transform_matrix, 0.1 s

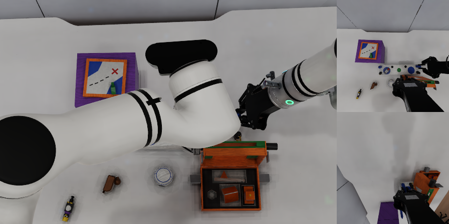R 423 -84 77, 1 42 -91, -100 3 1, 13. L 386 25 139, 16 -1 -99, -2 -100 0, 14. Camera 162 78 931, 31 -2 -95, -8 -100 0
right matrix: -0.030 -1.000 0.008 0.423 -0.908 0.031 0.417 -0.084 -0.417 0.005 -0.909 0.077; gripper: 0.013
left matrix: 0.986 -0.022 0.163 0.386 -0.021 -1.000 -0.007 0.025 0.163 0.004 -0.987 0.139; gripper: 0.014

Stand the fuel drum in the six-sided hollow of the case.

right matrix: -0.030 -1.000 0.008 0.423 -0.908 0.031 0.418 -0.084 -0.418 0.005 -0.909 0.077; gripper: 0.000
left matrix: 0.985 -0.036 0.170 0.359 -0.035 -0.999 -0.009 0.014 0.170 0.003 -0.985 0.157; gripper: 0.000
